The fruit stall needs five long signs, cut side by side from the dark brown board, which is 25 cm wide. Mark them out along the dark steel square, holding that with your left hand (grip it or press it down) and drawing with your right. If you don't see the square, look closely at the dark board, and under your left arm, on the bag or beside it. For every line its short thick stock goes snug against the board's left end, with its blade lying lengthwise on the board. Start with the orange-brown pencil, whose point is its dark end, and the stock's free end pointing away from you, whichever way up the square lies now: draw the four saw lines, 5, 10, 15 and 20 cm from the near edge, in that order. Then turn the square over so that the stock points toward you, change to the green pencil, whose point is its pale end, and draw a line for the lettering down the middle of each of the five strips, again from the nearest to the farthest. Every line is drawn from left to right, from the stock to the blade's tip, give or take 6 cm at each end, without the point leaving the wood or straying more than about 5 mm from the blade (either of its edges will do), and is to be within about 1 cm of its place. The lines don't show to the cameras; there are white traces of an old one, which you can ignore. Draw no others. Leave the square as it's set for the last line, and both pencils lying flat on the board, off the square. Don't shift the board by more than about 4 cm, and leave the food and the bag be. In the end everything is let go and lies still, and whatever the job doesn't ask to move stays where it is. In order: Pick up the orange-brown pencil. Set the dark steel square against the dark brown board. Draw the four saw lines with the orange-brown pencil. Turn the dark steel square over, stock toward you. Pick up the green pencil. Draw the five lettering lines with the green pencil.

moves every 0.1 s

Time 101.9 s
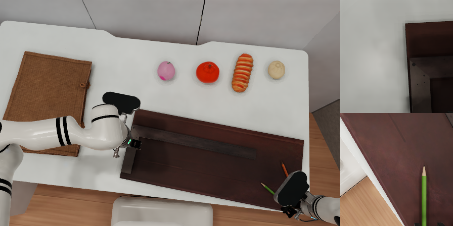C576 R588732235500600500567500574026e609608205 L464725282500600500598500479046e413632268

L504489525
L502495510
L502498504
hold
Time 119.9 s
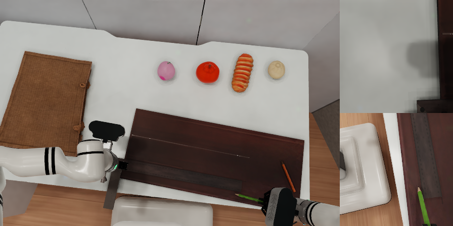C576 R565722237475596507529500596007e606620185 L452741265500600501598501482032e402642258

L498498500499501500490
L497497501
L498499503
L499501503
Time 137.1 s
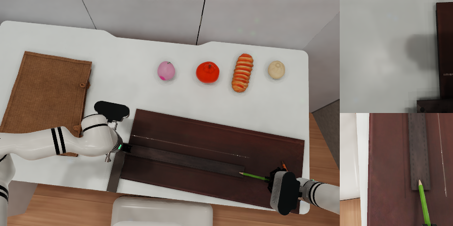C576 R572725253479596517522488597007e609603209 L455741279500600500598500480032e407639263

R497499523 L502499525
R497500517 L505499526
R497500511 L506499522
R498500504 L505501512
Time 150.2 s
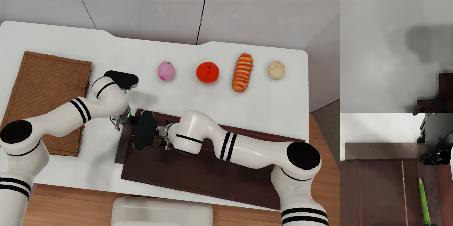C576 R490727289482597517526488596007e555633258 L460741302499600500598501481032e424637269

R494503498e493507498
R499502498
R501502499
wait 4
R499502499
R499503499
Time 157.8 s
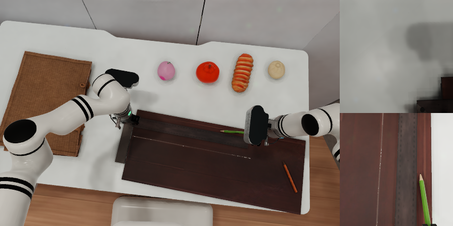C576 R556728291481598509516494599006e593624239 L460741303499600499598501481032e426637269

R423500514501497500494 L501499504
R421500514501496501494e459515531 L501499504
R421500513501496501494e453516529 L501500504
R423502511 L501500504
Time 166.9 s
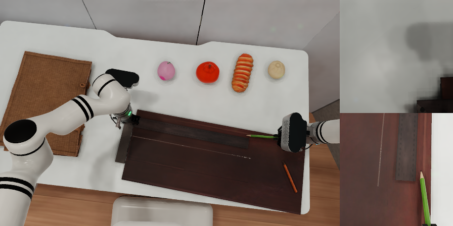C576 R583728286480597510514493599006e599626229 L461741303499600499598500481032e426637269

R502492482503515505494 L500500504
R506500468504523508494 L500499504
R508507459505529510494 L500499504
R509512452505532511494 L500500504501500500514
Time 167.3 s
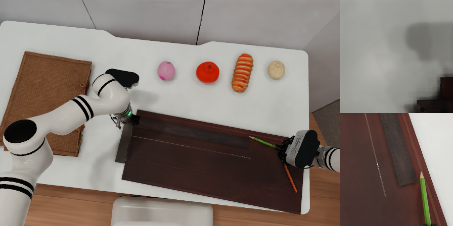C576 R583727275474593526549489586006e606624206 L461741303499600499598500481032e426637269

R508513451505534512494 L500500504501500500509
R507513451505535512494 L500499504502500500507
R505513450505535512494 L502500503
R502514455505532511494e469516431 L497499502
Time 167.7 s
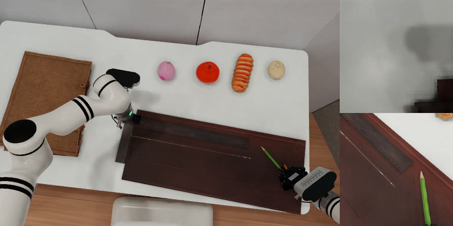C576 R586731259477585547584493553006e601626178 L462741303500600500598500481039e426637269

R501516459504529511494e461522439 L496497502
R498520472503519508494 L495492501500500501507
R497523482501513506494 L494488500500500501507
R497517495501506503494 L487482497500500501509
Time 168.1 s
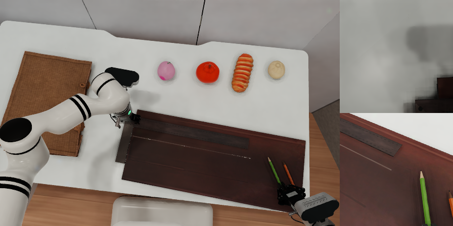C576 R586738249482582555595499532006e590634164 L461738303500600500598500480046e423635269

R497513498500502502494 L480478493500500500506
R498507501 L469474491501499501509
R498504501 L464472489501499501506
R498501501501500500514 L463473490501500501509
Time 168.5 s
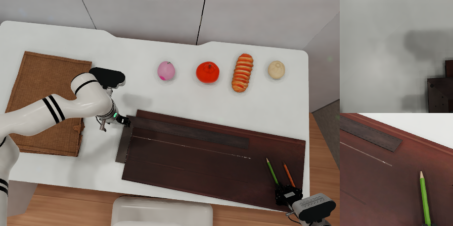C576 R586741249482581555595500531007e588637164 L452728298501600500598499480056e410630268

R499499500500501500510 L465475490500499501506
R499496499500501501518 L473482492500499502505
R500492499500499500511 L481488495
R501478496500500500508 L490494498
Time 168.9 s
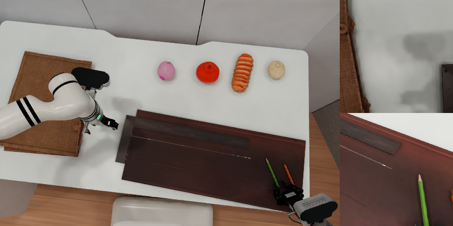C576 R586739249482581556595501530024e589636164 L444722296500600500598500480061e401625266

R501464493 L494498500
R505457489500499499519 L497499500
R506455487499499499519 L498499500
R503464487499500499529 L497499500
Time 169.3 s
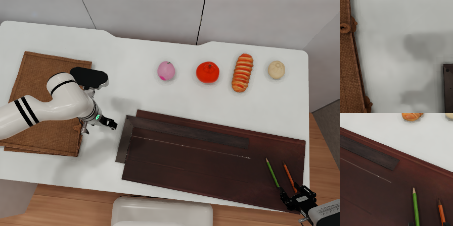C576 R587721246482581556595500530046e591621158 L443721296500600500598500480061e401625266

R501474489499499499519 L497499500
R500488493499500500511
R499496496
R499500498
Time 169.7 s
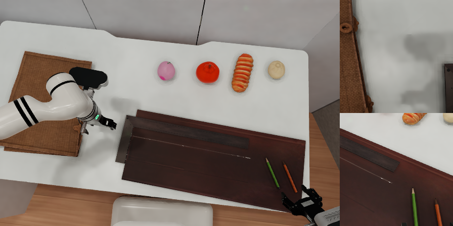C576 R587716244482581556595500531061e591615157 L442721296499600500598501480061e400625266

hold
hold
hold
hold
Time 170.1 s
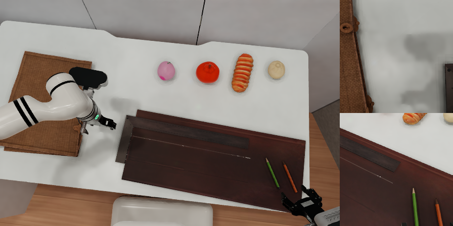C576 R587716244482581556595500531061e591615156 L442721296499600500598501480061e400625266

hold
hold
hold
hold
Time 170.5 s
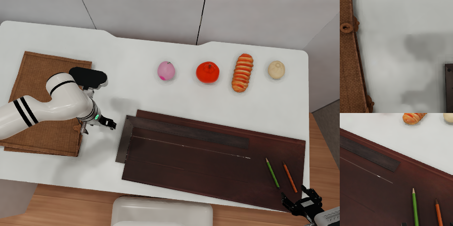C576 R587716244482581556595500531061e591615156 L442721296499600500598501480061e400625266

hold
hold
hold
hold
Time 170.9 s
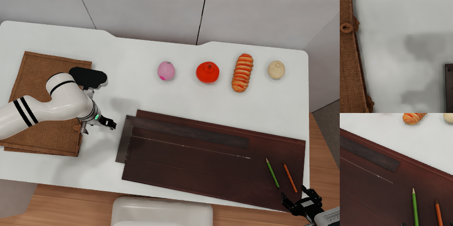C576 R587716244482581556595500531061e591615156 L442721296499600500598501480061e400625266

done
